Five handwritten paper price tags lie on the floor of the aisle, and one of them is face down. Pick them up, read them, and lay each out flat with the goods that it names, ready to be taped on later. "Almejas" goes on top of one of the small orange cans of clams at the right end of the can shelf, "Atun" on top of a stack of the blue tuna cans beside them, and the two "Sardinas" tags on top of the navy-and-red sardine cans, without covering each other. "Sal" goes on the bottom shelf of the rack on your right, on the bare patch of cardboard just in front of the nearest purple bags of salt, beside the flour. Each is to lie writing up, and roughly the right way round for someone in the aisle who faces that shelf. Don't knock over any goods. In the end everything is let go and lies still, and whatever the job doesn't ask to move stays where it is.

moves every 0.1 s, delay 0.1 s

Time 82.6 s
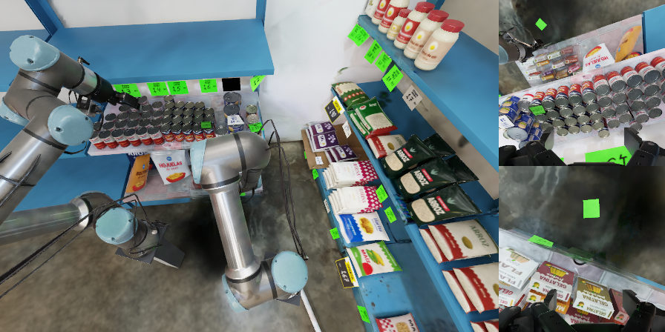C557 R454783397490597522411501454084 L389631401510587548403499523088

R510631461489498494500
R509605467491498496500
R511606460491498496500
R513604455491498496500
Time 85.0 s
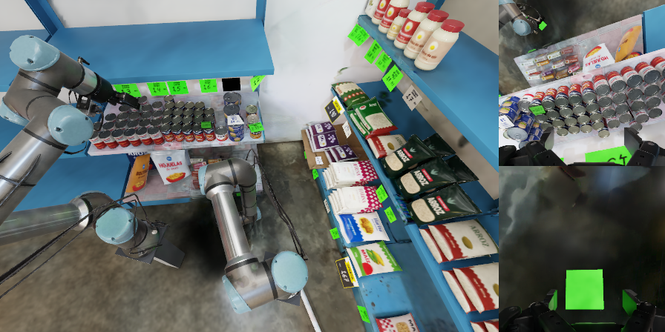C557 R463856365500600500414500449084 L389631401510587548403499523088

R502531505
R502522504
R501513502
R501507501
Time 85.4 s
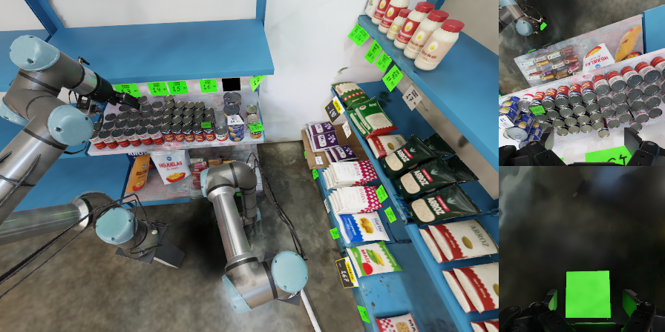C557 R463863367500600500414500449084 L389631401510587548403499523088

R501503500
hold
hold
hold
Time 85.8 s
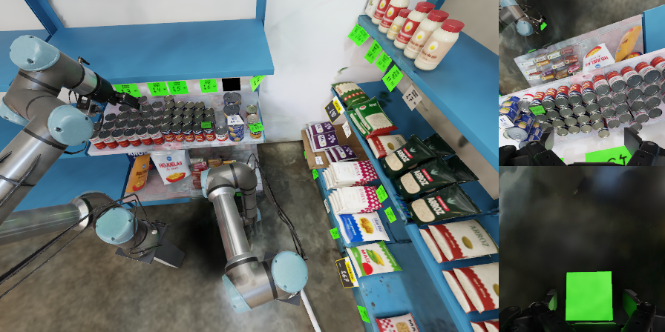C557 R464864367500600500414500449084 L389631401510587548403499523088

hold
R500500500500499500473
R500500500500499500473
R500500500500499500473
hold
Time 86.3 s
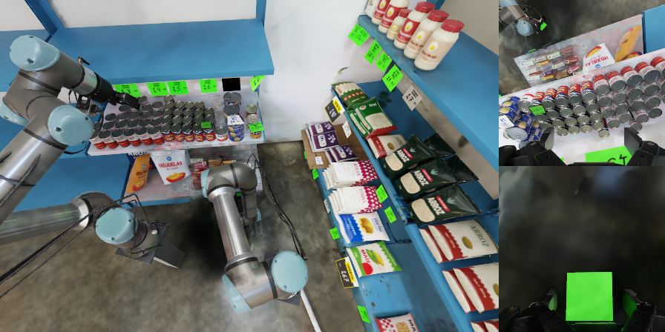C557 R464864367500600500414500449076 L389631401510587548403499523088

R500500500500500500489
R500500500
hold
R499500502
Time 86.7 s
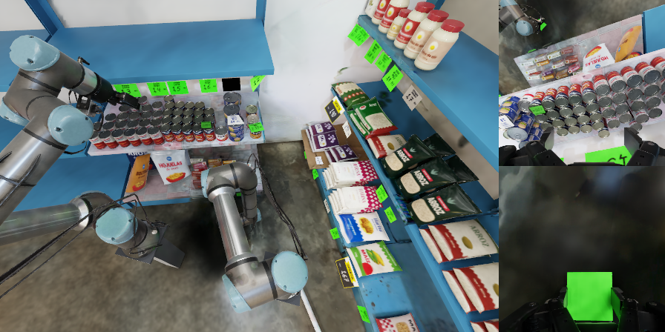C557 R464864366500600500414500449058 L389631401510587548403499523088

R499499502
R499494500
R499493499
R499492499
R499493500
R499495501
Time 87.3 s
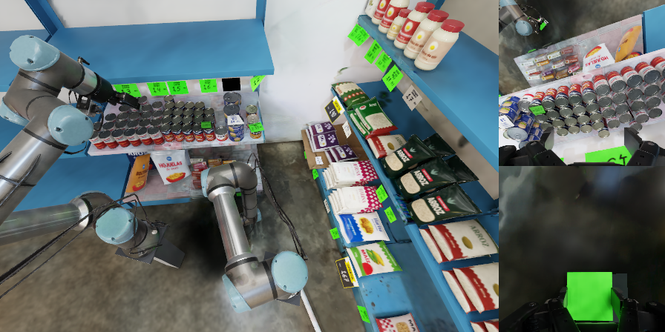C557 R464863366500600500414500449058 L389631401510587548403499523088

R499497502
R499498502
R499499502
hold
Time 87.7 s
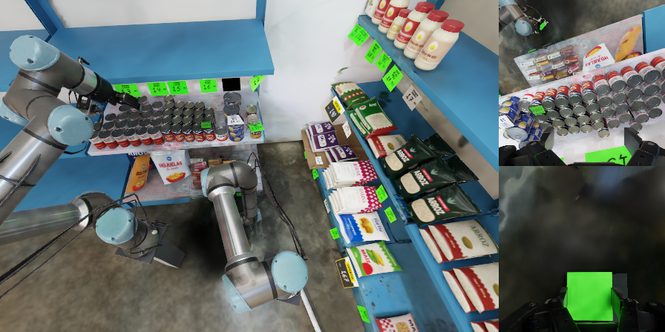C557 R464862366500600500414500449058 L389631401510587548403499523088

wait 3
L504502500499499499500
L515506502498497496500
L531513503495494491500
L550520503492491485500
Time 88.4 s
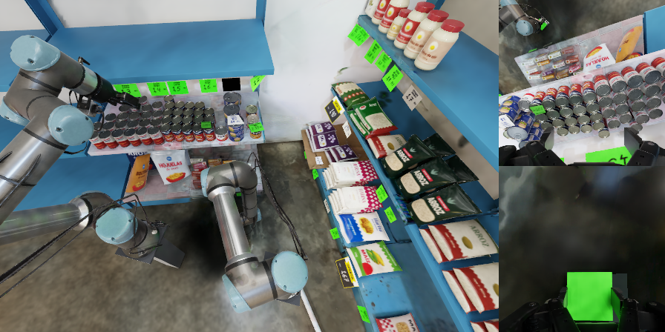C557 R464862366500600500414500449058 L390631401511587547402501522088

L568528501489488481500
L582533498485485478500
L591537493482483476500
L594539488480481476500
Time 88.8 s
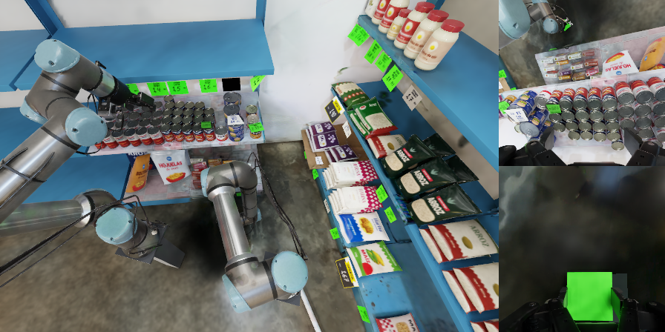C557 R464862366500600500414500449058 L404637401520589541402516512088

L591539483479481478500
L583536479479483481500
L570531479481485485500
L553523482485489489500
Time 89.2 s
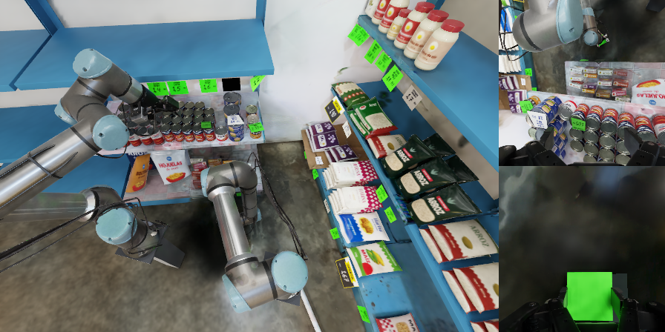C557 R464862366500600500414500449058 L426646398531590530407535493088

L534515487490493493500
L520509492494496496500
L510505496497498498500
L505503498
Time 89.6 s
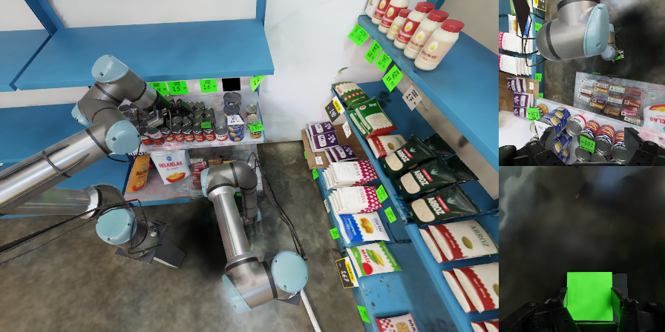C557 R464862366500600500414500449058 L436650395536590524410540482088

L503502499
L502501500
hold
hold
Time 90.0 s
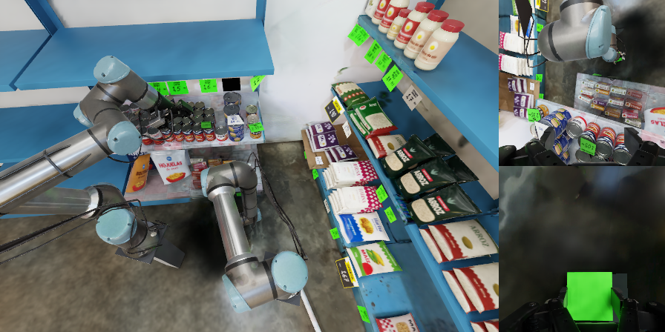C557 R464862366500600500414500449058 L437651394536590523411541481088

R513480501506495498494
R526461502511489495494
R532442512518485495494
R533429522522482495490
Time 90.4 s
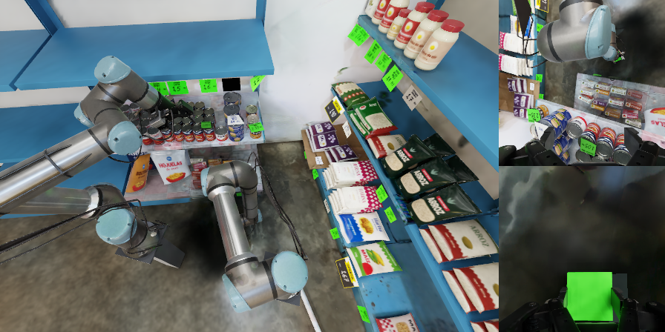C557 R467859366501600503416503446058 L437651394536590523411541481088

R528423531525482496490
R522421539527482497490
R516420545528482497490
R510438536522487498490
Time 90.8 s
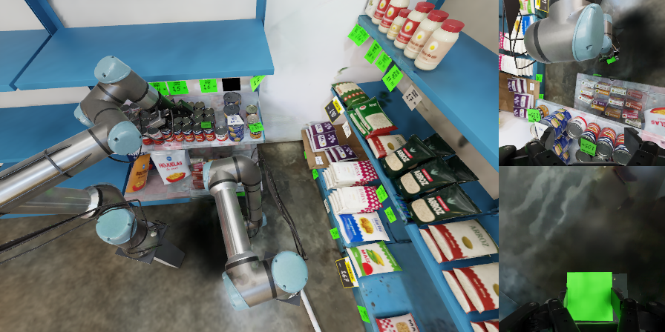C557 R473842372502597523425517436058 L437651394536590523411541481088

R507438538523487498490
R504437541523488499490
R502431545526487499490
R500425549528486498490
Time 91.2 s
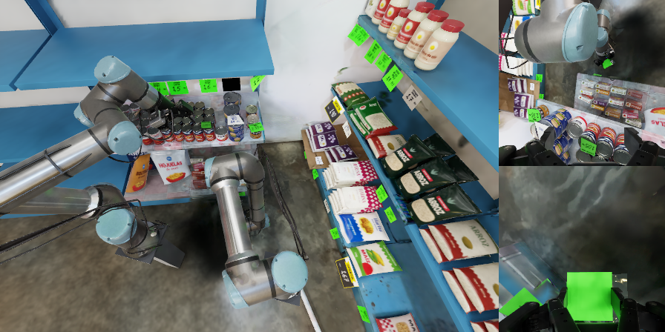C557 R475827381500591542434531432058 L437651394536590523411541481088

R498421550530485498490
R498438538523489498490
R497436537523489498490
R496434536524489497490
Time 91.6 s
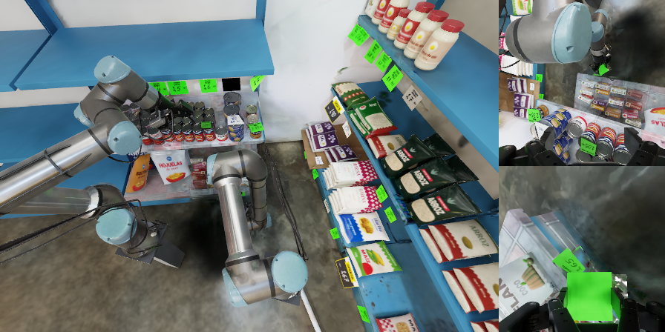C557 R475810392495579561442547434058 L437651394536590523411541481088

R495427538527489497490
R494421539529488496490
R493417538530488495490
R492415536531488495490
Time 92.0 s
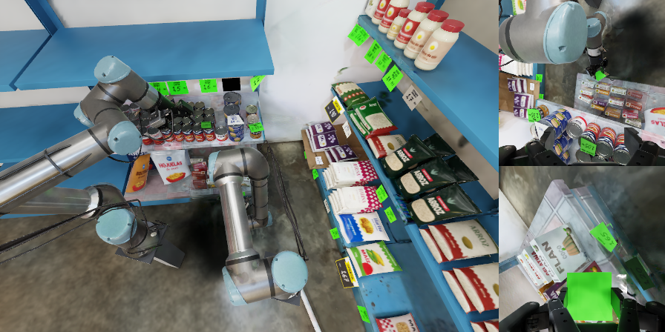C557 R474794401491565575449562440058 L437651394536590523411541481088

R492414532531489494490
R491413529532489494490
R491413525532490493490
R490413522532490492490
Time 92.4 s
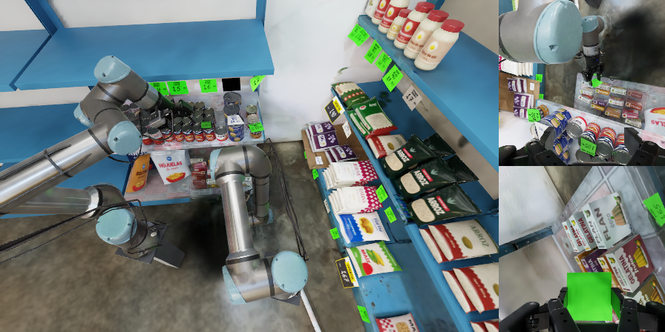C557 R472774409485545588458578454058 L437651394536590523411541481088

R490413517532491492490
R489414514532491491490
R489415510532492491490
R488416507533493491490
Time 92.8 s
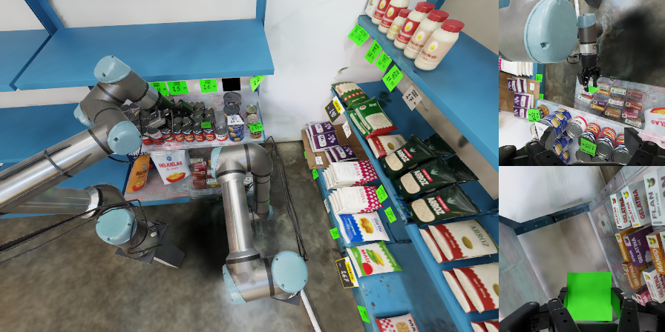C557 R470753414480522596467590473058 L437651394536590523411541481088

R488417503533493491490
R487418499533494491490
R486419495533495490490
R486421492533495490490
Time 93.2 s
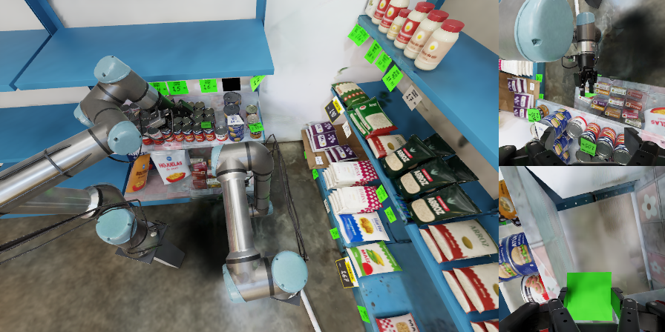C557 R467734415475497597475597496058 L437651394536590523411541481088

R485422489533496490490
R484424487533496490490
R483426484533497490490
R482427481533497490490
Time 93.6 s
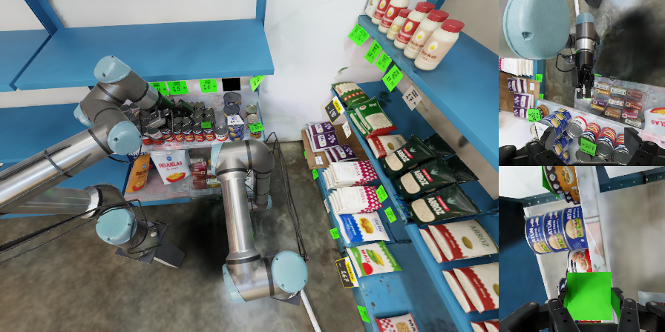C557 R463716412470474592483596522058 L437651394536590523411541481088

R481429478533498490490
R480431476533498491490
R479432473533499491490
R478433472533499491490
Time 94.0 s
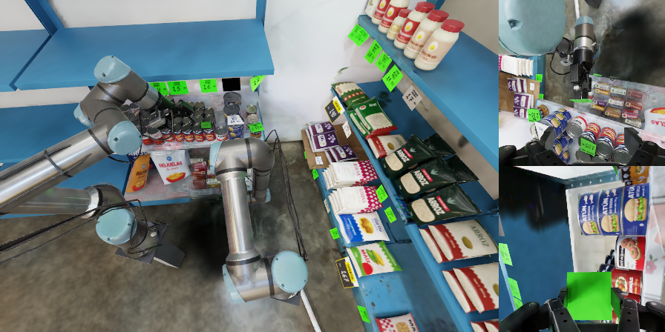C557 R459699408465453581490588547058 L437651394536590523411541481088

R476434469533499492490
R475435468533500492490
R473436466533500493490
R472436464534500493490
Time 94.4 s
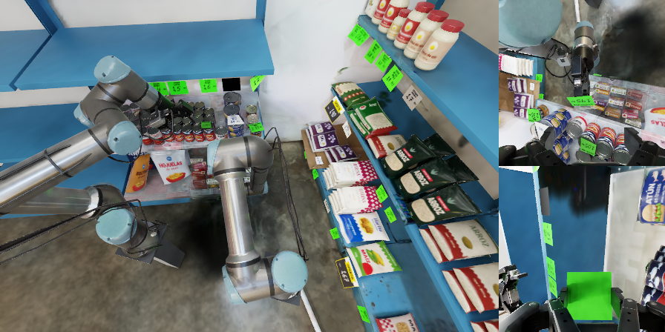C557 R453683401460436565495573569058 L437651394536590523411541481088

R470434462534500494490
R468433461534500495490
R475448469526500496490
R483464478518500498490
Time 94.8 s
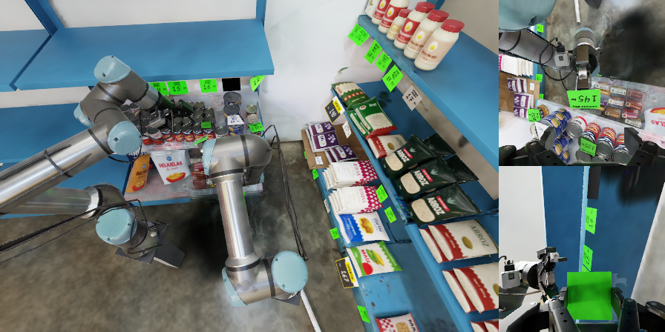C557 R446668392457422546498551586058 L437651394536590523411541481088

R490479487511500499490
R495489493506500499490
R497494496503500500490
R499496498
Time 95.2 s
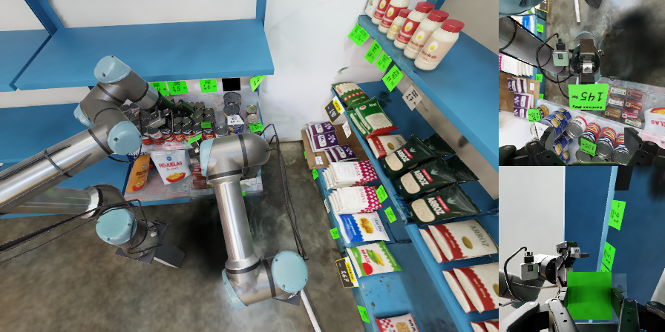C557 R443662388455418537499541591058 L437651395536590523411541481088

R499497499
hold
hold
hold
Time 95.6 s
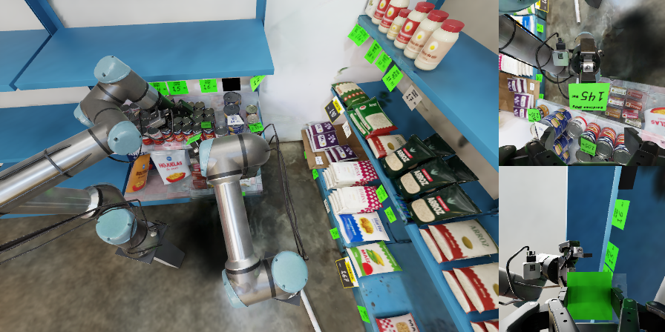C557 R442661388455418535499540592058 L437651395536590523411541481088

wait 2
L507513495
L519537485500499501500
L525549479
L522543481
L515531486
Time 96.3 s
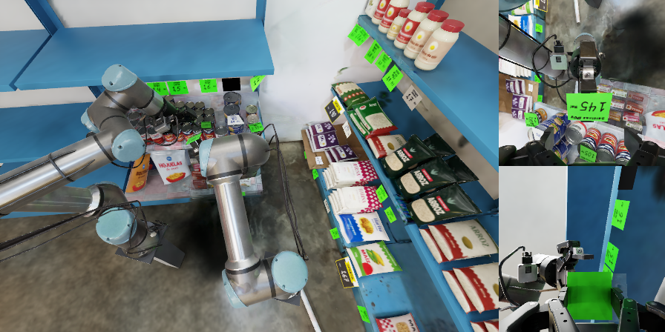C557 R442661388456418536499540592058 L439656393536590523410540481088

L508518492
L504509496
L502504498
hold
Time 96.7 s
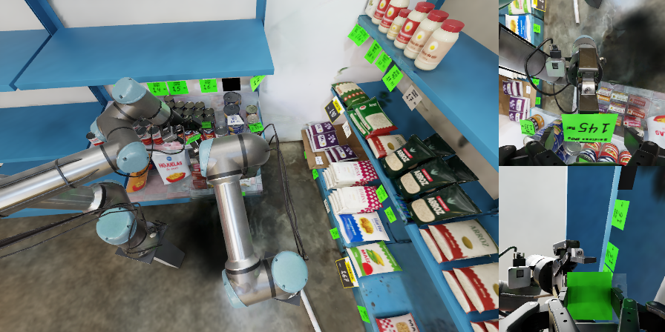C557 R442661388456418536499540592058 L443663389535591523410540480088

hold
hold
L500499500500500500470
L500499500500500500470
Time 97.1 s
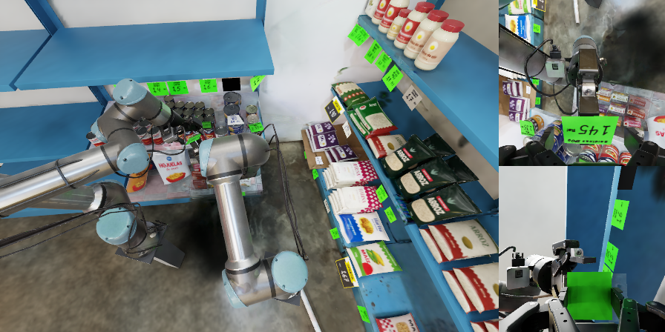C557 R442661388456418536499540591058 L443664389535591523410540480088

L499499500500500500470
hold
L499499500500500500476
L500499501500500500491
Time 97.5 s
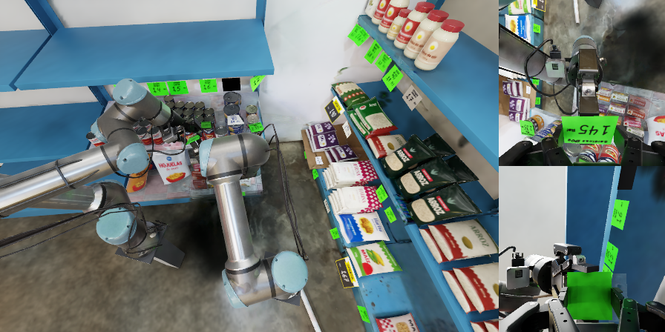C557 R442661388456418536499540591058 L443664389535591524410540480064

L500499501500500500495
L500499501500500500495
R501500500500500500530 L500499501500499500495
R501499500500500500530
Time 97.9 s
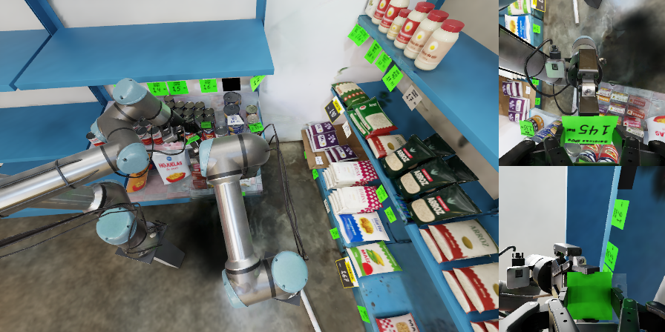C557 R442661388455418536499540592058 L443664389535591523410540481062

R501499500500500500530
R501499500500500500530
R500499500500500500518
hold
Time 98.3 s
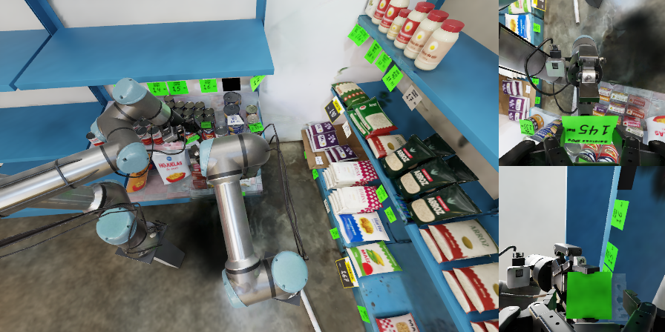C557 R443661388455418536499540591086 L443663389535591524410540480062

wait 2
R510502505500502500500
R537509518499509500500
R578518534499518500500
R622529545498527500500
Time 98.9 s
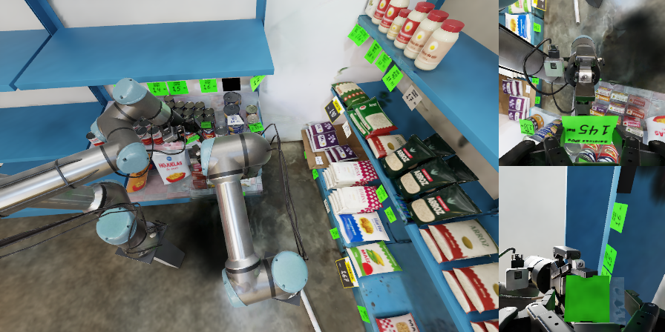C557 R446661390456418537501540591088 L443663389535591524411540480062

R608526539498524500500
R633531537497530500500
R600524524498522500500
R622527520497527500500
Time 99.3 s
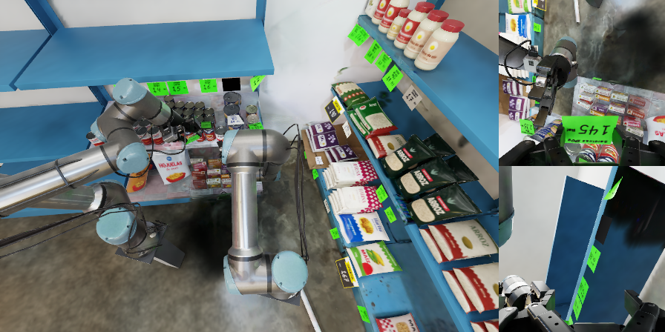C557 R473667400465419546520542589088 L443663389535591524411540480062

R633529512497530500500
R608523507498524500500
R605522501498524501500
R582518498498519501500
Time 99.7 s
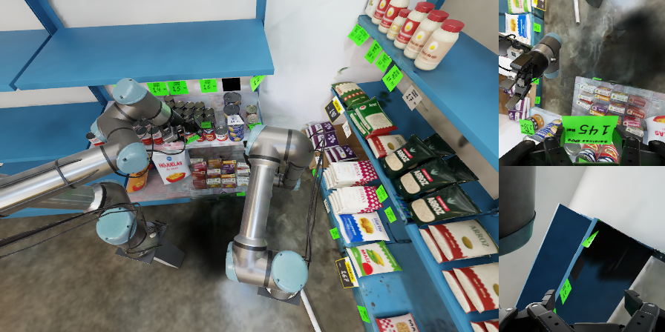C557 R501673403476420555539543581088 L443663389535591524411540480062

R558513497499513501500
R537509497499508501500
R520506498499505500500
R510504499
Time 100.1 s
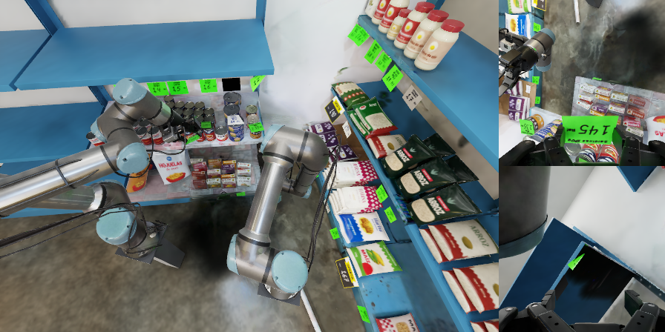C557 R517676403484420558549544575088 L443663389535591524411540480062

R505503500
R502502500
R501502500
hold
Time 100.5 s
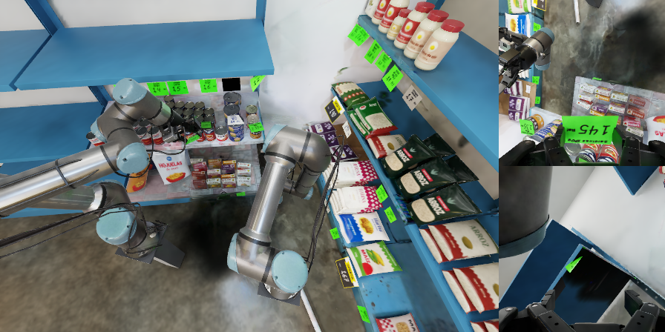C557 R519677403485420558550545574088 L443663389535591524411540480062

hold
hold
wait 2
L500505508502500501490
L497516530507501505490
